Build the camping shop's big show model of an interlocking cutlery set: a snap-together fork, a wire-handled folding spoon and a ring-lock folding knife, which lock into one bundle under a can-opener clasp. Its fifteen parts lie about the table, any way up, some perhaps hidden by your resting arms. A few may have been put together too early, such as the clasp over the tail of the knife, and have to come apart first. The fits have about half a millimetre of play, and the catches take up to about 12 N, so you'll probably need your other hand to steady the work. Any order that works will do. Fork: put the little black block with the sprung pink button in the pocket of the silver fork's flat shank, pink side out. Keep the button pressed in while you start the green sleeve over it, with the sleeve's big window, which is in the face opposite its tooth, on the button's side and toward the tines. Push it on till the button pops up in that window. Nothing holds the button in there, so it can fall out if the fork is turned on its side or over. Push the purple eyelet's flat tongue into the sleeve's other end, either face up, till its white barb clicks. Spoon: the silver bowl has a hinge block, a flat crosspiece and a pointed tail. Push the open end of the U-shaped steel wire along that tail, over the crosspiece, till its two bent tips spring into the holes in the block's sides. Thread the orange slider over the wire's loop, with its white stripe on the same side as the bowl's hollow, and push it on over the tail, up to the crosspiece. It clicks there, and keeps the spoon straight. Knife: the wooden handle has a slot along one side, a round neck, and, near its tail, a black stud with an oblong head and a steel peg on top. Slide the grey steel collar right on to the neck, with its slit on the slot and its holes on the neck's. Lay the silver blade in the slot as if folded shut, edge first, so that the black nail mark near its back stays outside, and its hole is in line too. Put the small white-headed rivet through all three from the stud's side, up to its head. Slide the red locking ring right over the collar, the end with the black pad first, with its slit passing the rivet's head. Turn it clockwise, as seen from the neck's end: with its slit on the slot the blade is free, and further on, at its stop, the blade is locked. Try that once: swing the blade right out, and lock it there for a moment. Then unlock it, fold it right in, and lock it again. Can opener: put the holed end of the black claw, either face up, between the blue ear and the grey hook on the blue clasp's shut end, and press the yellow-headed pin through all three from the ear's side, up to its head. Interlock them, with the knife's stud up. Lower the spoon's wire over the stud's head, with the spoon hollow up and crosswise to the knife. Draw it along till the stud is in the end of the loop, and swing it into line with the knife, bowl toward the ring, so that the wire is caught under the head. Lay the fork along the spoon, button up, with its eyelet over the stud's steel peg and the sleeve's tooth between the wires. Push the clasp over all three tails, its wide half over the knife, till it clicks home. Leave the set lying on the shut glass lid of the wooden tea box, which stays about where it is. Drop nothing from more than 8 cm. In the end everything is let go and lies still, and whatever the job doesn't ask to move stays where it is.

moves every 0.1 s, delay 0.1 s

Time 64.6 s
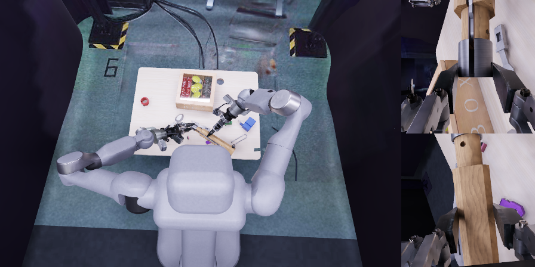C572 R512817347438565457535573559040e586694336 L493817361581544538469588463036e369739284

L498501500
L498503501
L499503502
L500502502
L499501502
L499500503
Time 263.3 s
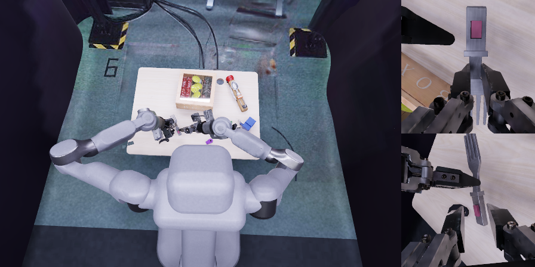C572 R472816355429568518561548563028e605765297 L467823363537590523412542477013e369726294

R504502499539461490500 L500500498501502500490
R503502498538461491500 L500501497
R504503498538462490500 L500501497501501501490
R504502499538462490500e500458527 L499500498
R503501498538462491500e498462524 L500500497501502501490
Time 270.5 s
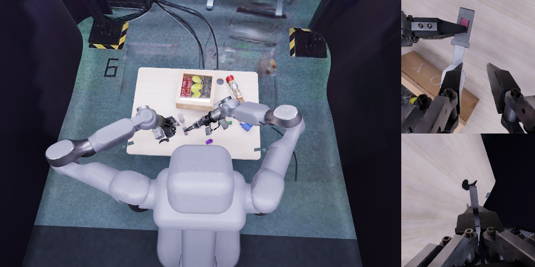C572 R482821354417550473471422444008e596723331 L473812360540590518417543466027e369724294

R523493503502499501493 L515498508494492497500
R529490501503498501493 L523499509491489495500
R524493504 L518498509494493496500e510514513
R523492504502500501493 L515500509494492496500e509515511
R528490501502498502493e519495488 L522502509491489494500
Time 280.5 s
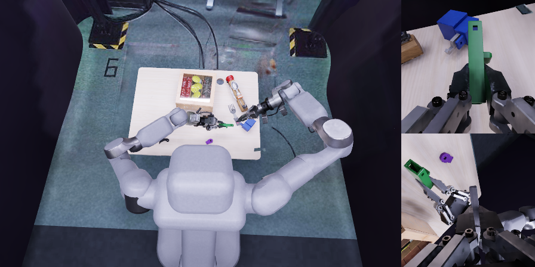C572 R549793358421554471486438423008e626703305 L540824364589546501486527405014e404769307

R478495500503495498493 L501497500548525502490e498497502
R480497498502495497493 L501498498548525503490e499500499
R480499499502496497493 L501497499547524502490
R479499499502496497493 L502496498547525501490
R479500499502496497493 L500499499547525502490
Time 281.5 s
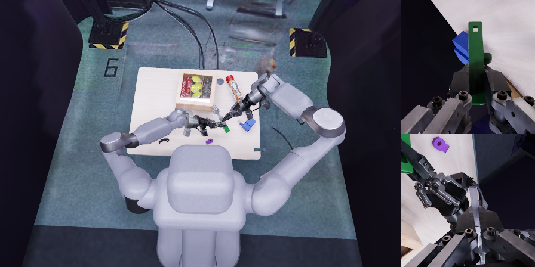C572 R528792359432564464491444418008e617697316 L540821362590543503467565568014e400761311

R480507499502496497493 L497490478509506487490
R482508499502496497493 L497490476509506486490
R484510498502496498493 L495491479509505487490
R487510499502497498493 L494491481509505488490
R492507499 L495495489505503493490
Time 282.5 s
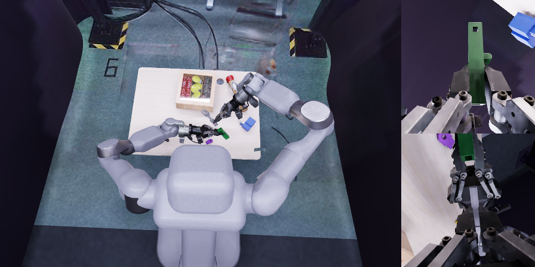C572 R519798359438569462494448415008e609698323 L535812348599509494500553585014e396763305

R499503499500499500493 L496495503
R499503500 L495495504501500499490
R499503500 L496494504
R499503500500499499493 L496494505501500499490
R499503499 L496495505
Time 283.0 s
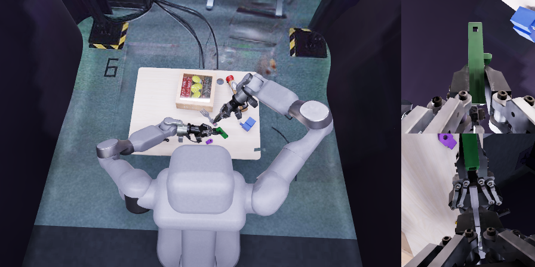C572 R519799359439569462495449414008e609698323 L533810348600507493502551586014e396763305

R499502499 L497495505
L498496504
L499497503
L500497502
L500497502
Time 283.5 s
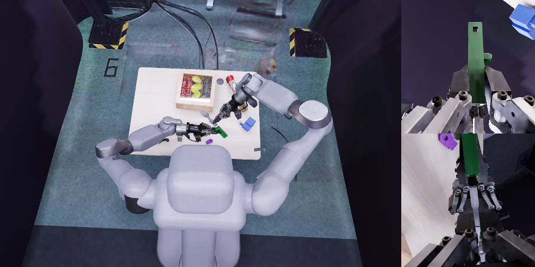C572 R519799359439569461496448414008e608699324 L532809349600506494502551586014e395763305

L500497502
L500497502
L500498502
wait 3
L500497502
L499495503
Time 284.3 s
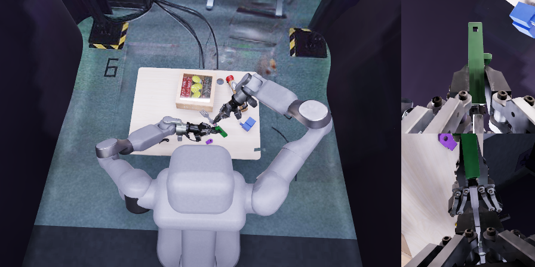C572 R519799359439570461495448414008e608699324 L532809350600506494502551586014e395763305

L499496502
hold
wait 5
L500500500501500500490
L499499501
hold
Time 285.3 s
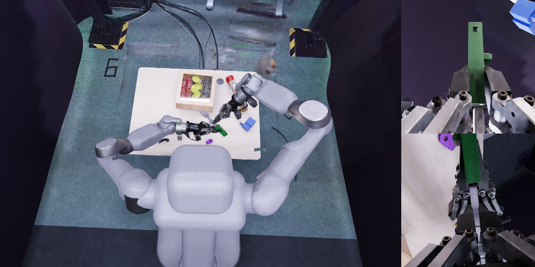C572 R519799359439570461495448414008e608699324 L532807350600506494502551586014e395762305

L498499501
L498498501
L498498502
L499498502
L499498502
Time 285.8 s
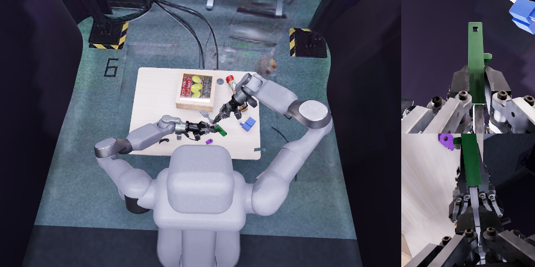C572 R519799359439570461495448414008e608699324 L531807351600506494502551586014e394762305

L498497502
L499497502
L500498501
hold
hold
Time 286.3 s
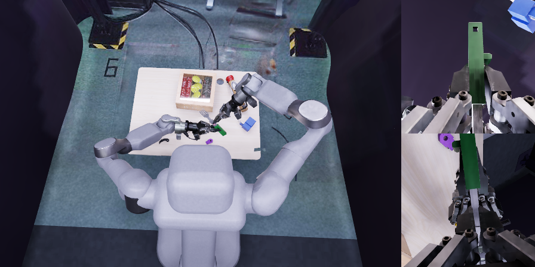C572 R518799359439570461496448414008e608699324 L531807351600506494502550586014e394761305

hold
L499497501
L497496502
L496495502
L498497501
L498497501
L498497501
L498496501
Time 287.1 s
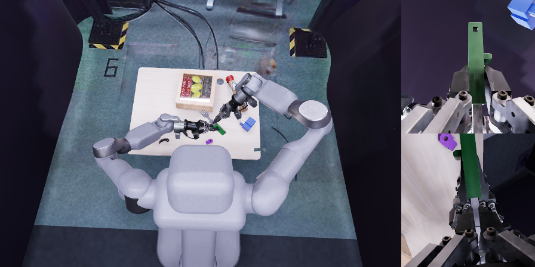C572 R519799359439570461495448414008e608699324 L529805352600506494502550586014e393760305

L498497501
L499498500
hold
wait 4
R500500500500500500514
R500500500500500500514
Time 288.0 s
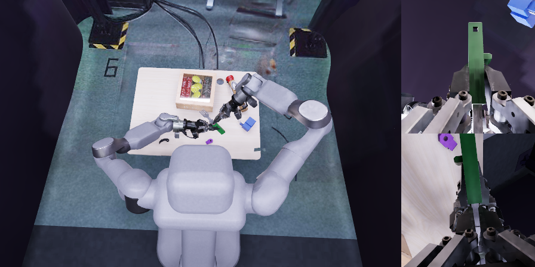C572 R519799359439570461496448414008e608699324 L529804353600506494502550586014e393760305

R500500500500500500512
hold
L499501502
L499501502
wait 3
R494496503497502497500
R489493505494504495500
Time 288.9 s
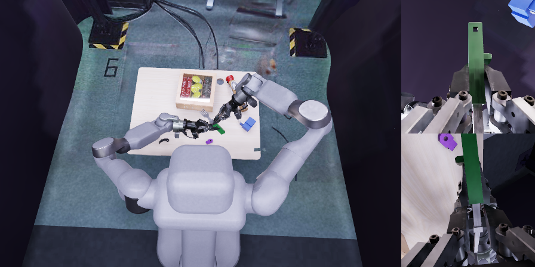C572 R519799359440570461494448415020e608698324 L529804353600506494502550586014e393760305

R485490507493503495500
R486489507492503494500
R489492506495502496500
R493495504498501498500
R498498501e491491503
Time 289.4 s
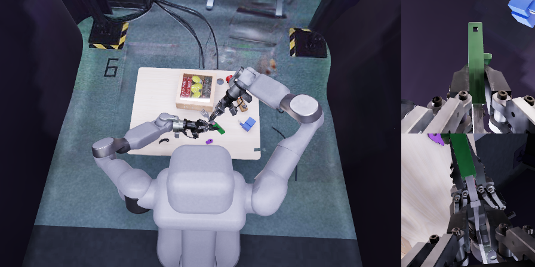C572 R513796361443570457485439422020e600697329 L529804353600506494502550586014e393760305

R498498500e493492503
hold
hold
R500500500500500500479
R500500500500500500479
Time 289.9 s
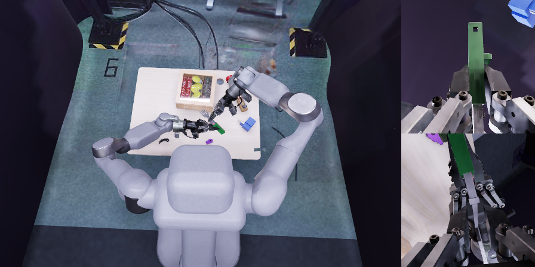C572 R513796361443570456484439423013e599695330 L529804353600506494502550586014e393760305

R500500500500500500487
hold
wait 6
L499498501500500498490
R501501499 L498495502499501496490
L497495502499501497490
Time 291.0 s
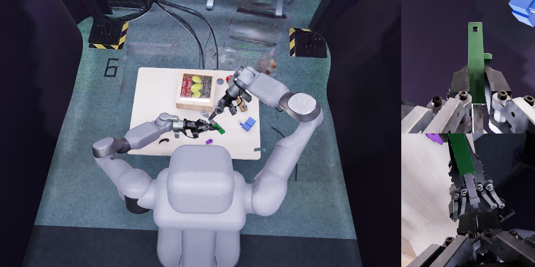C572 R513796361443570456484439423005e598694330 L528803353600504493504551586014e393760305

Re494493502 L496496503
Re493491502 L496496503
R502502499 L496496504
R501501499 L496496503
L496496503
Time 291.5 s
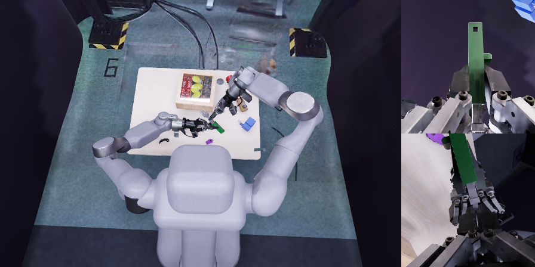C572 R513796361443570456484439423005e597692330 L527802354600503492505551586014e393760305

L495496503
Re494494502 L496497502
Re493493502 L496497502
L496496503
L496496503
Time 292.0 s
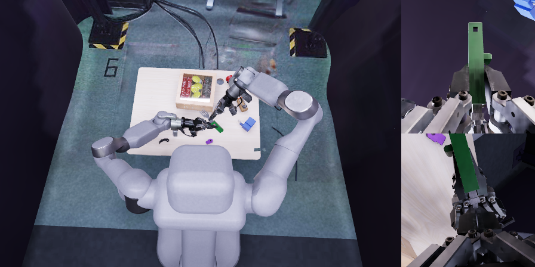C572 R513796361443570456484439423005e596691331 L526801355600503492505551586014e392759305

L496497502
R501502499 L496496504
R503504498499500499496 L496496505
R504505497e495497502 L496495506501499500490
R504505497e496497502 L497496505
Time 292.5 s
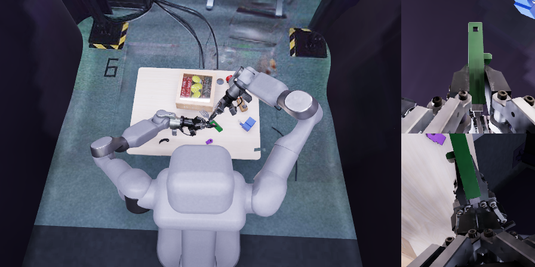C572 R513796361443570456484439423005e595691331 L525800355600503492505551586014e392759305

R505505497 L497496505
R503504498 L498497504
R502502499500500499496 L499499502
R501500500 L500499501
R500500500 L500500500
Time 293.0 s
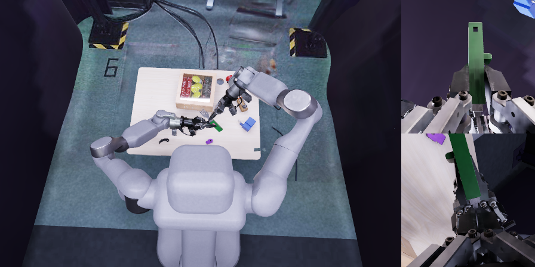C572 R513796361443570456484439423005e594689331 L525800355600503493505551586014e392758305

R499499501 L500500499500500500490
R499499500
R500499500
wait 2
R500499500500500501534
R500499500500500501534
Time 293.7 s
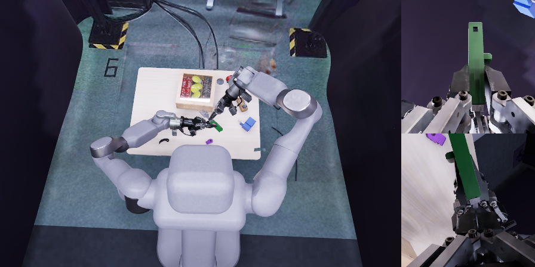C572 R513796361444570456484439423009e594689331 L525800355600503493505551586014e392759305

R500500500500500501529
R499500500500500500511
hold
hold
hold
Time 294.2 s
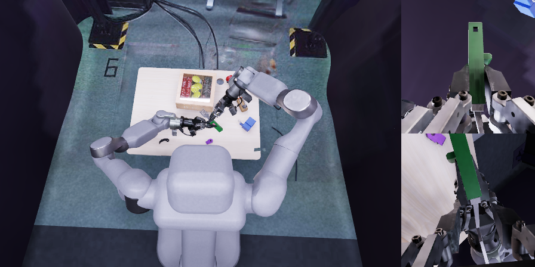C572 R513796361443570456484439423038e595689331 L525800355600503493505551586014e390758304

hold
R507490507 L494498501496496501490
R515480513501499500500 L488496502493492501490
R523476518505496501500 L487495500493492501490
R526476517509492503500 L490495498493493500490
R524479514509492503500 L492494498494494500490
R523498504510492502500 L491495498494493501490
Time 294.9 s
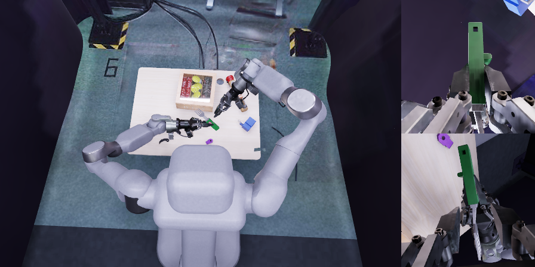C572 R522786366446572457492444417038e596685329 L519799357600505505493560580014e385755299

R525517494511490502500 L490494500494492501490
R520520489508492502500 L492495498495495500490
R510523488507493502500 L493495498495495500490
R505529485509491502500 L491495500494493500490
R503530483507491502500 L491495499494494500490
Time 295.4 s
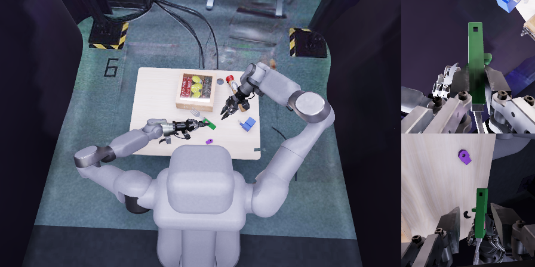C572 R530796364451579463510463408038e602685325 L514796358598509518481568571014e378751292

R500530482507491503500 L492495498494495501490
R498533483509490503500 L491495500494494501490
R497531482507491502500 L492495499495494500490
R495530482507491502500 L492495498495494500490
R494532483509491502500 L491495499494493501490
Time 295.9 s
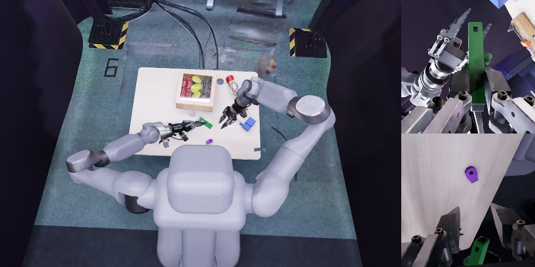C572 R529809358453582467525477406038e604688325 L509795358595512527473574562014e374747287

R493531482507491502500 L492495500495494501490
R491530482507491502500 L493494499495494500490
R490528485507492502500 L492495500495494500490
R491524484505493502500 L493496499495495500490
R494519488504494502500 L495496499497496500490
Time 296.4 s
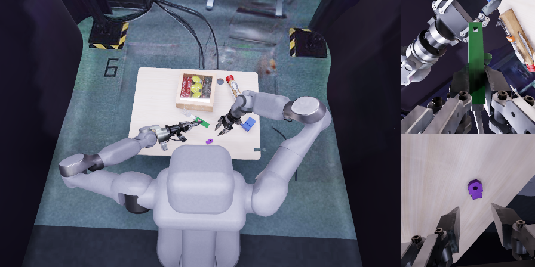C572 R524825352455586474541493409038e603693327 L504793359591518537464579550014e370742282

R494515491503496501500 L496497499497497500490
R494513493502497501500 L496497500497497500490
R495511494 L496498500497497500490
R496509495501499500500 L497498499498497500490
R497508497 L498498499
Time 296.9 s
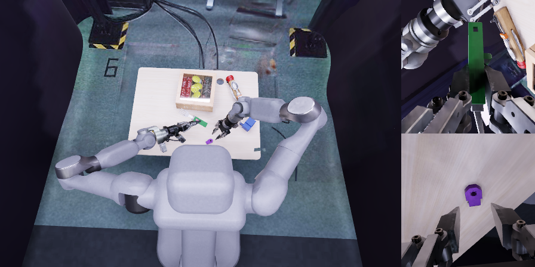C572 R521830349456586476545498411038e601696329 L502792359589520542461581544014e368740280

R498507496501498500500 L498498500498499500490
R499507496 L498499501498498500490
R498506497 L498498500
R498506497501499500500 L498498499499498500490
R499504498
